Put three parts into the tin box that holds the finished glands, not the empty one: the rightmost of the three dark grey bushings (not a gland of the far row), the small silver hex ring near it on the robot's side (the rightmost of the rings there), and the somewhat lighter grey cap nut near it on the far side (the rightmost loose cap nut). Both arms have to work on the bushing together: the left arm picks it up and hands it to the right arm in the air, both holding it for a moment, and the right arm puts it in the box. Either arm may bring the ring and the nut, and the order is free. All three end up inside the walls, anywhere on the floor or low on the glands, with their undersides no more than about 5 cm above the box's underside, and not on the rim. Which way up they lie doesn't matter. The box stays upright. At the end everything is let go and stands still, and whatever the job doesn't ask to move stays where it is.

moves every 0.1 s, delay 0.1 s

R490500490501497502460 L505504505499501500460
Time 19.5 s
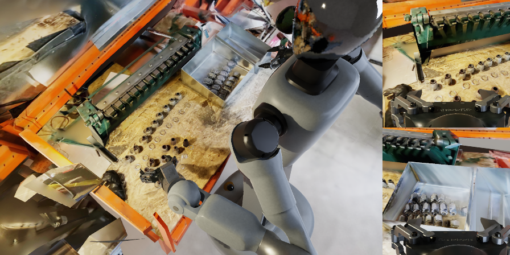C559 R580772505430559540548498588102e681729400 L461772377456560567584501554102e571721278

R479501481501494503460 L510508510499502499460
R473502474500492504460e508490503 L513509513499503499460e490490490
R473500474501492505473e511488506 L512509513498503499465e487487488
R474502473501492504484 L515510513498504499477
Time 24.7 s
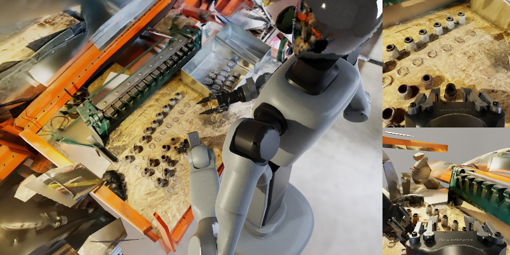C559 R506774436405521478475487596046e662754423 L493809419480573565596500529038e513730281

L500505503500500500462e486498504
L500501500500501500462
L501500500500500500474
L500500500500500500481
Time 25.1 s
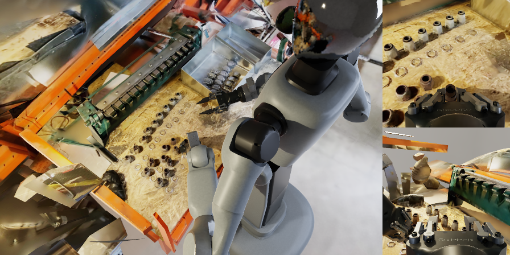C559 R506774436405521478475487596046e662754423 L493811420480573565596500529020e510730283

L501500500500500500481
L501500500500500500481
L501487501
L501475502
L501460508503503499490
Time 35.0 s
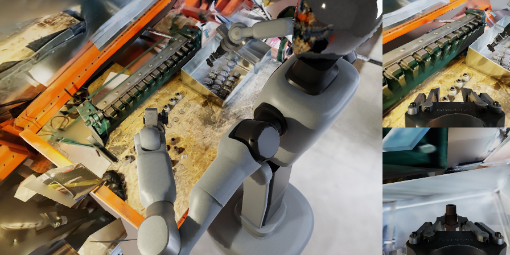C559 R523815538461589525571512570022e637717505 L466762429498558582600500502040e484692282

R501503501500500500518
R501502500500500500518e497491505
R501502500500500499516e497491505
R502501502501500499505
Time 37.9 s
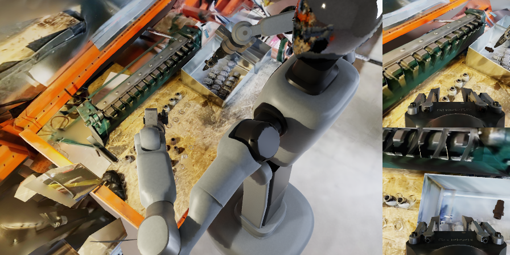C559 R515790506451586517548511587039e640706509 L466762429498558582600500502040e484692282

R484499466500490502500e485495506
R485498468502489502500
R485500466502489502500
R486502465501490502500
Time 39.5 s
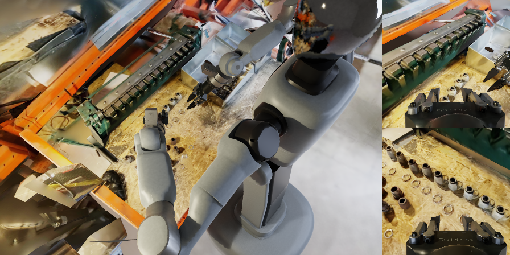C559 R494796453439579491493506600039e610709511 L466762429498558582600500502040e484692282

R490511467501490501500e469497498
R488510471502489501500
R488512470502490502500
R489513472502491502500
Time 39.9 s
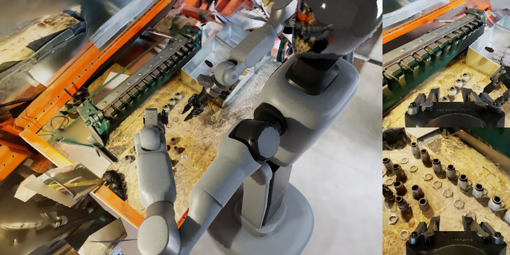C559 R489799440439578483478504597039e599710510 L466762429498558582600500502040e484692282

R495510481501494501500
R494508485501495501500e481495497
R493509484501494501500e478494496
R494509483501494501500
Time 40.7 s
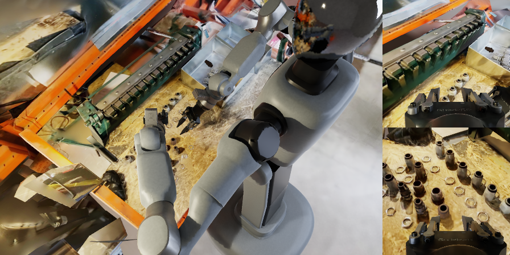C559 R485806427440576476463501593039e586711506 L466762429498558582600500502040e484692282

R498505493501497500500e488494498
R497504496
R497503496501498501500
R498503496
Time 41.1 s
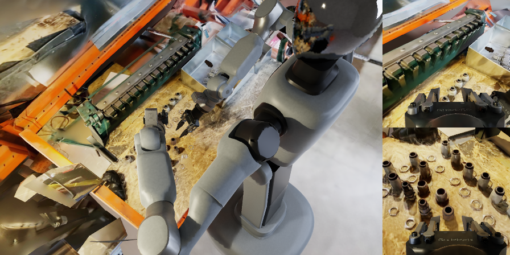C559 R484807424441576474460500592039e583710505 L466762429498558582600500502040e484692282

R499504495500498500500
R498502496e493496498
R498501499
R499500501
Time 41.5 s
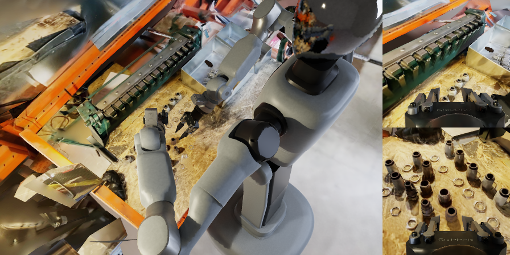C559 R484808423441576473458500591039e581710504 L466762429498558582600500502040e484692282

hold
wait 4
R495508499
R491515497
R491519495
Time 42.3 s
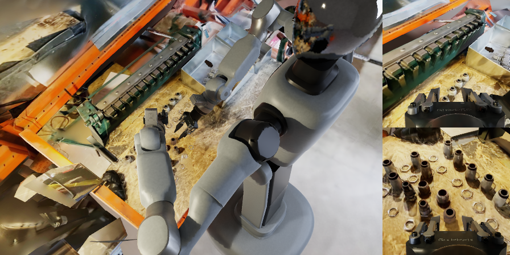C559 R482810423441576474458499591039e579710504 L466762429498558582600500502040e484692282

R492518495
R493515496
R495513496e499514493
R496510497e501513494
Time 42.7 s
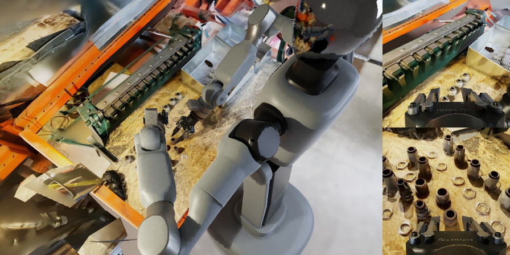C559 R479816421441576474458499591039e576714500 L466762429498558582600500502040e484692282

R496507497
R496503498499500500460
R498500498499500500460
R499499499500500500472
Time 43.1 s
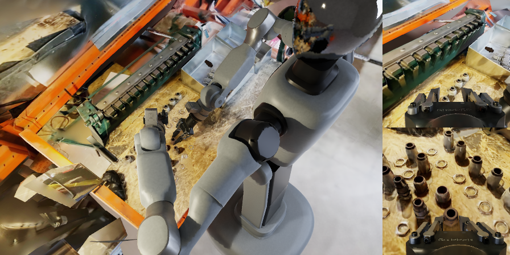C559 R478819421441576473458500591027e576717499 L466762429498558582600500502040e484692282

R499499499500500500475
R499499498500500500475
R499499498500500500475
R500485500
R501472501
R502458510499503501490
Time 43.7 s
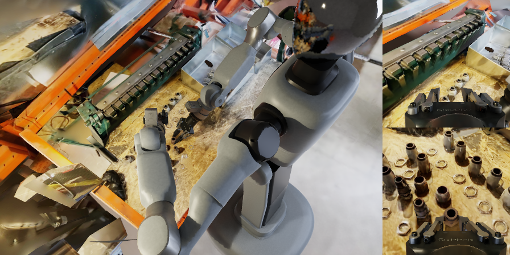C559 R478816421442577474459500591026e577716500 L466762429498558582600500502040e484692282

R506453517499505501490
R510455526500508501490
R512458530500509501490
R515464532499509501490
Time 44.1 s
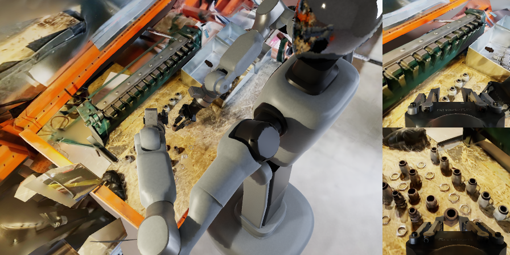C559 R482800431439577480467499595026e585708507 L466762429498558582600500502040e484692282

R514466533500509501490
R509479518500505501490
R501490503
R500498497
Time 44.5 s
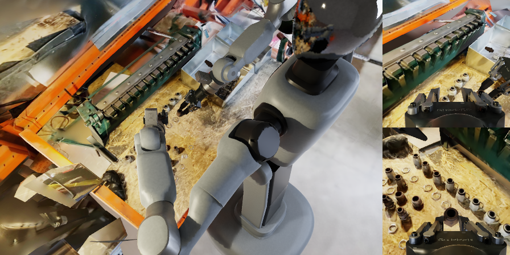C559 R486790441437576486477499597026e596703512 L466762429498558582600500502040e484692282

R500498498
R500498498
R500499499
R499499499
R499499499
R499499498
R499499498
R499499499
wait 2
R505499512500503500490
R510498524500505500490
R514498532500507500490
R514498532499507500490
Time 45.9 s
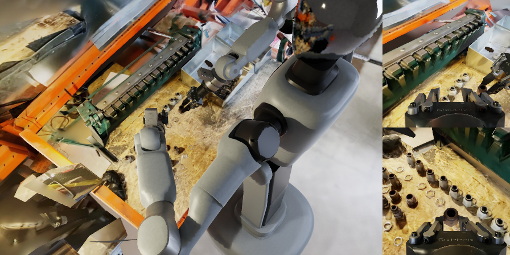C559 R489790447436576489482499598026e601702513 L466762429498558582600500502040e484692282

R515499532500506500490
R515499532500506500490e524488505
R515499531500507500490e524489504
R515500532500507500490
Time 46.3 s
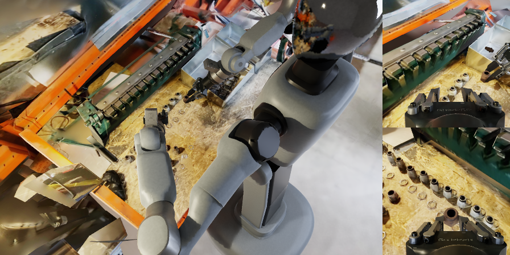C559 R494790461435576495491499600026e611699514 L466762429498558582600500502040e484692282

R516500532500506500490
R516500533500506500490
R514499533500507500490
R514500532500507499490
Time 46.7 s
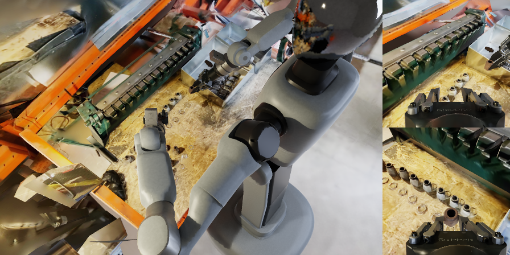C559 R500789474435576501501499600026e621696515 L466762429498558582600500502040e484692282

R513501532500507500490
R513501534500507500490
R513503535500507500490
R512504536500507500490
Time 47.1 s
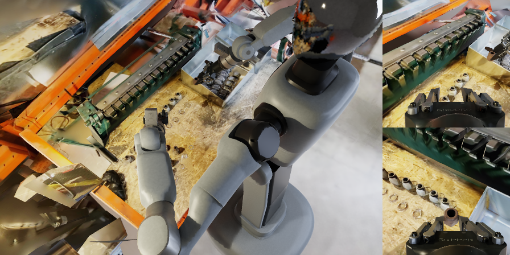C559 R505790487435576507510500599026e629694514 L466762429498558582600500502040e484692282

R512505536500507500490
R511506535500507499490
R510507535500507499490e514505496
R509507535500507500490e513506496
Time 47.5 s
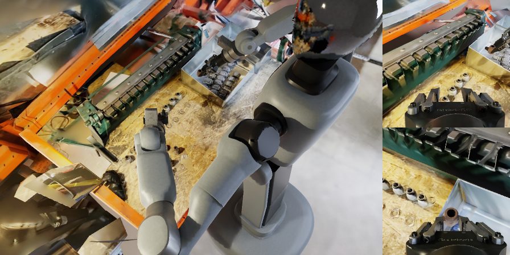C559 R510792501437576513520500598026e635693513 L466762429498558582600500502040e484692282

R508509536500507500490
R507512535500507500490
R505516533500508500490
R504520531500507500490
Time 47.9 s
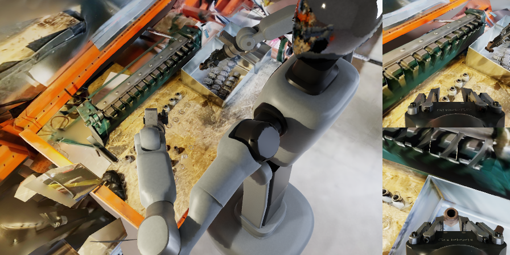C559 R513796515438576519529500596026e638695512 L466762429498558582600500502040e484692282

R501524526500504500490
R499527523
R500520513e496512499
R500518509e496513498
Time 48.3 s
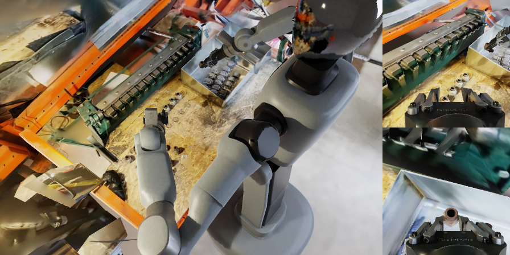C559 R513804524439576522534500594026e635698512 L466762429498558582600500502040e484692282

R497517507
R497518508
R498514506
R499512504
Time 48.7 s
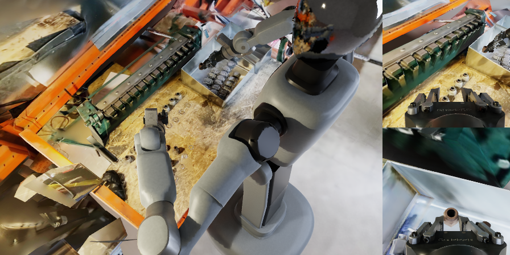C559 R512811527439576523534500594025e633702512 L466762429498558582600500502040e484692282

R499511503
R499510502
R499508501
R500508500
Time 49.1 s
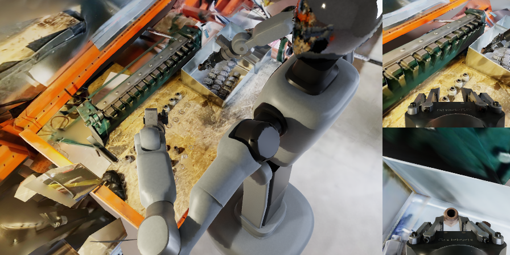C559 R511814529439576523534500594025e631704512 L466762429498558582600500502040e484692282

R500508500
R500508500
R499506500
R500504500500500500519
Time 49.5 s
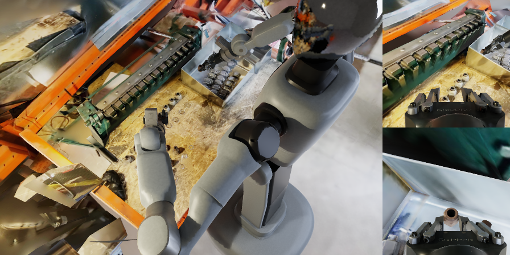C559 R511817530439576523534500594025e629705512 L466762429498558582600500502040e484692282

R500503499500500500519
R501502498500499500516
R501501498500499500505
R501501499
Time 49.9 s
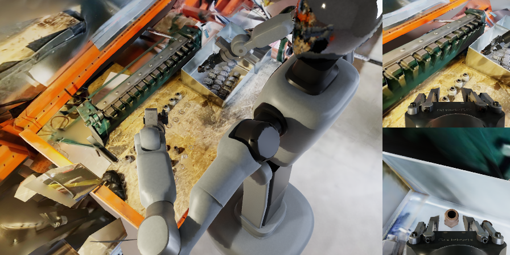C559 R511817530439576523534499594042e630705512 L466762429498558582600500502040e484692282

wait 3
R505485492
R509468485
R509454477
R507447471
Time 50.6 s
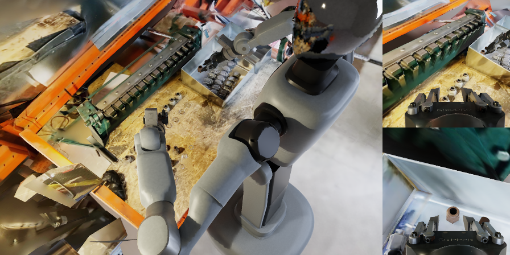C559 R514810526440576523534499594043e634702511 L466762429498558582600500502040e484692282

R502454467500499501495e524491495
R498463465500498501495e515497496
R494475462499495500500
R491482464499492499500
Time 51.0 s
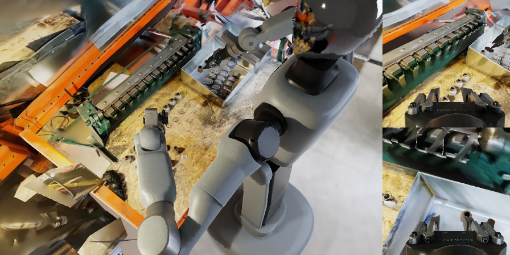C559 R516795514439577522533499594039e642697510 L466762429498558582600500502040e484692282

R487487465500492500500
R486491464500493500500
R487496463500493500500
R488497463500493500500
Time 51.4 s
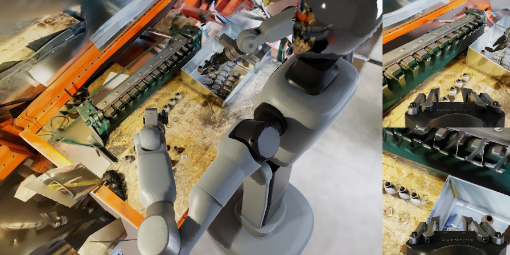C559 R511791501438577516523499597038e639698511 L466762429498558582600500502040e484692282

R491500462500493499500
R492502460499493499500
R494503461499493499500
R496505461500493499500
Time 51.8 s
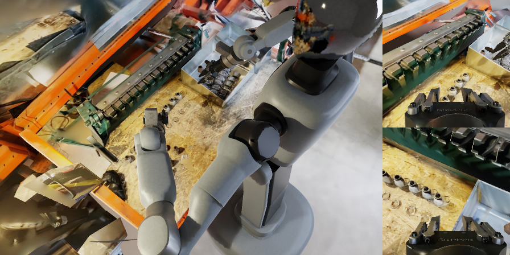C559 R507790487438578510514499599038e633700512 L466762429498558582600500502040e484692282

R497506461500494499500
R498507460499494499500
R499507460499493499500
R500507461500493499500
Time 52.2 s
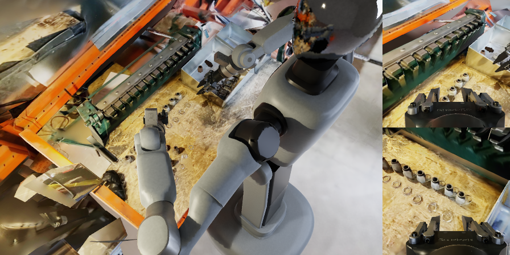C559 R506793472438578505506499600038e626703513 L466762429498558582600500502040e484692282

R500507461500493498500e477504501
R499507461500493498500e475503501
R498506463500493499500
R499506462500494500500
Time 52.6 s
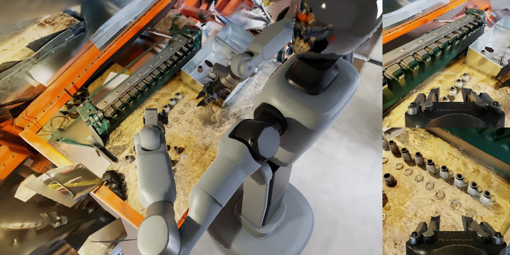C559 R505796458439580499497499600038e618706513 L466762429498558582600500502040e484692282

R500508462500494499500
R500509460499493499500
R499510462499493499500e472506496
R500512464500494499500e471505495
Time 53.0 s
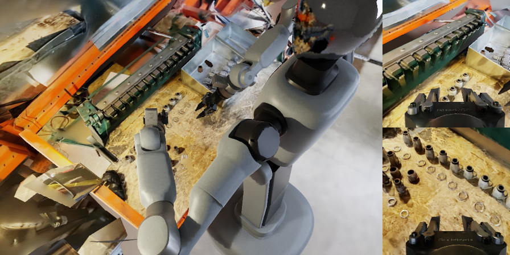C559 R505799443440580493488499599038e609711511 L466762429498558582600500502040e484692282

R499512466501493499500
R499513466500493499500
R500509480500496499500
R501509483500497499500
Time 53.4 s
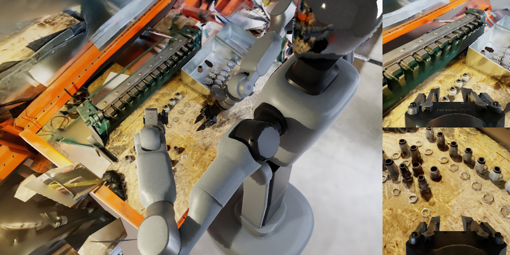C559 R504803429442581488479499598038e599713509 L466762429498558582600500502040e484692282

R500510482500497499500e480501495
R501511479500496499500e478500494
R499506489
R499505492
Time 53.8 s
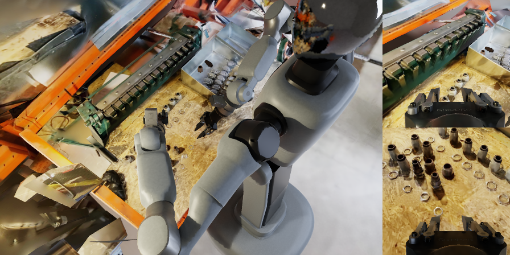C559 R505806422443581485475500597038e592715507 L466762429498558582600500502040e484692282

R499505491500498500500
R500505490e488498497
R500504493e488496498
R500503495501499500500
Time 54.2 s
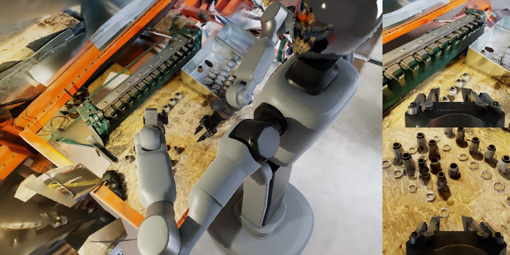C559 R504808419444581484473500596038e589715505 L466762429498558582600500502040e484692282

R500504495
R499503495500498500500
R500503494
R500503496
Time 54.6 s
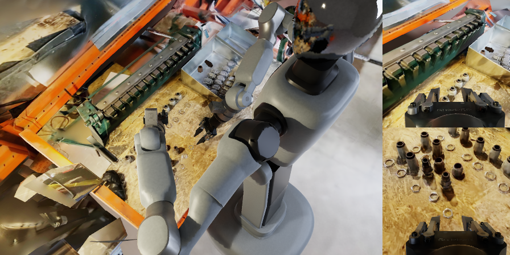C559 R504809417444581483471500596038e587715505 L466762429498558582600500502040e484692282

R500502497
Re495497499
Re495496500
hold
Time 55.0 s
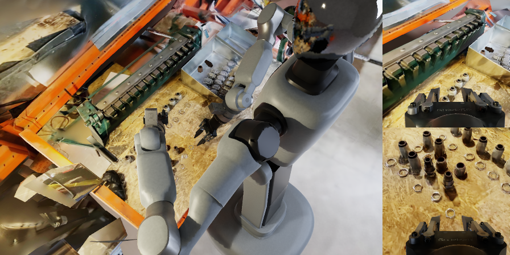C559 R504810416444581483471500596038e585715504 L466762429498558582600500502040e484692282

hold
hold
R497507500
R494514498
R494517497
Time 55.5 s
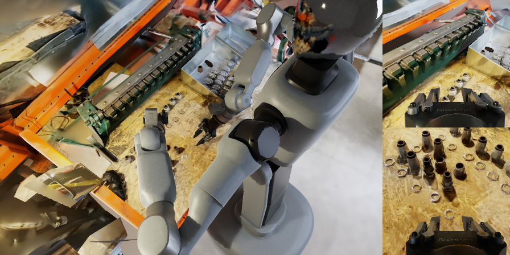C559 R503811416444581483471500596038e584715504 L466762429498558582600500502040e484692282

R494516497
R495514498
R496513498
R497510498
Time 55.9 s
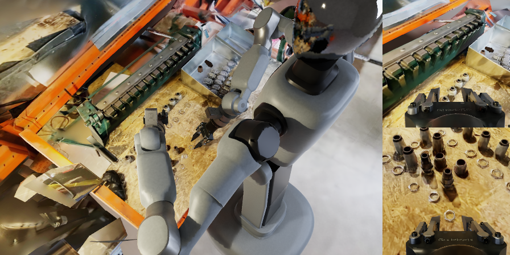C559 R501817415444581483471500596038e582718501 L466762429498558582600500502040e484692282

R497509498
R498507498
R499505498e503508497
R499503498500500499461e504507498
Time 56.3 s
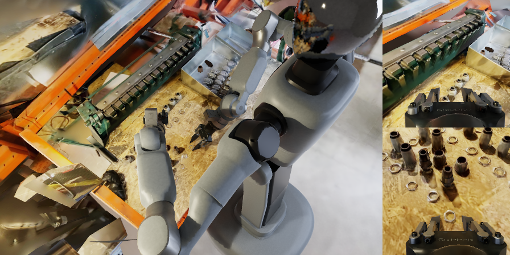C559 R499820415444581483471499596038e581720500 L466762429498558582600500502040e484692282

R500501499500500499461
R500501501500500500473
R500501501500500500479
R501501500500500500479
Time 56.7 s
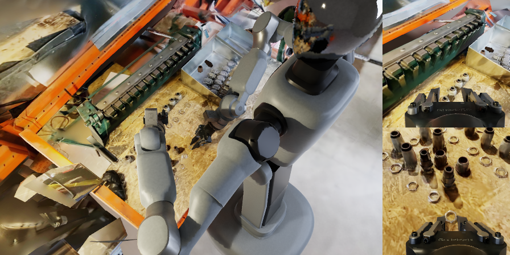C559 R499820414444581483471499596021e582721500 L466762429498558582600500502040e484692282

R501501500500500500479
R501487501
R501473503
R499457512500502501490
R500451520500504501490
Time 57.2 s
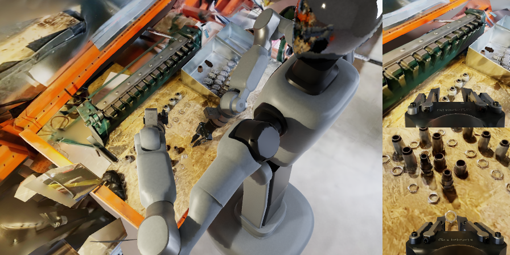C559 R500814416445582484471499596021e584718502 L466762429498558582600500502040e484692282

R501452529499506501490
R501455534499507501490
R502461538500508501490
R501462537500508501490
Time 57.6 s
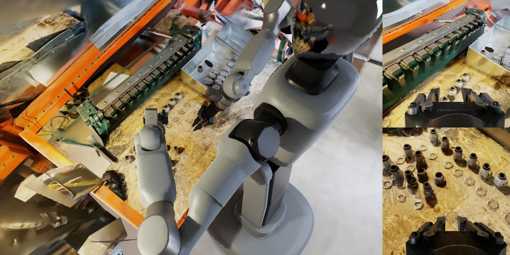C559 R501798429444582489480500598021e592709509 L466762429498558582600500502040e484692282

R501477521500504501490
R498490507
R501499498e498496500
Re497496500
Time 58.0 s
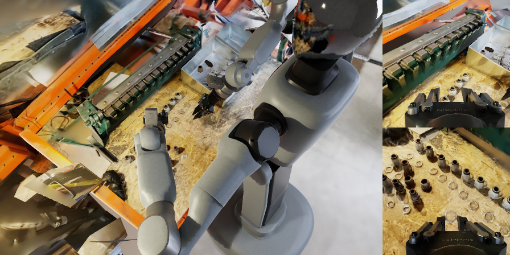C559 R501790436442581492486500599021e598703512 L466762429498558582600500502040e484692282

R501499498
R501499498
R500499498
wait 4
R502499513500502500490
R503499527500505500490
